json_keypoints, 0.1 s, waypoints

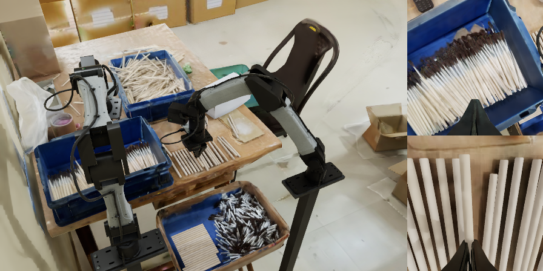R 291 -13 29, 1 2 -100, 3 -100 -2, 5. L 314 268 271, 36 -17 -91, -43 -90 0, 0. Camera -587 363 981, 68 -31 -67, -42 -91 0
{"right": {"points": [288.9, -15.4, 148.8, 290.1, -0.5, 29.1, 291.0, -25.8, 28.6]}, "left": {"points": [270.4, 288.8, 381.1, 309.9, 259.0, 271.3, 318.5, 277.1, 271.3]}}

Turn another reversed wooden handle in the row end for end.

{"right": {"points": [286.0, -18.6, 134.9, 286.3, -7.3, 15.0, 286.9, -27.3, 14.8]}, "left": {"points": [270.4, 288.8, 381.1, 309.8, 258.8, 271.4, 318.2, 276.9, 271.3]}}
